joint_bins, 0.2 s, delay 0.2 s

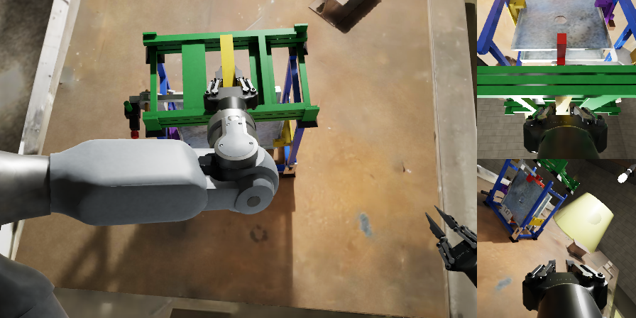R joints -96 -30 -12 120 21 39 49, 387 -330 221, 83 48 -28, 54 -57 62, 21. L joints -55 -57 89 -118 38 15 77, 585 112 399, 85 13 -51, -15 99 0, 24. Camera 156 56 1149, 32 3 -95, 8 -100 0

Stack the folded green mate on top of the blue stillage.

128 128 128 128 128 128 128 52 130 128 130 128 131 130 127 0
